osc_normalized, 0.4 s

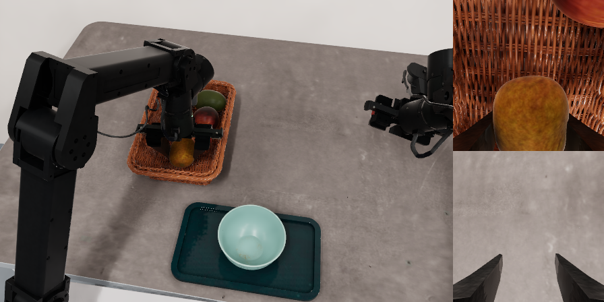R 437 -237 123, 50 28 -82, 0 -95 -32, 45. L 371 163 39, -2 1 -100, 6 -100 -1, 48. Camera -130 -2 702, 62 9 -78, 14 -99 0

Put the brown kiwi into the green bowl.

[0.000, 0.000, 0.000, 0.000, 0.000, 0.000, -0.06, -0.221, -0.216, 0.505, 0.000, -0.004, 0.000, 0.84]
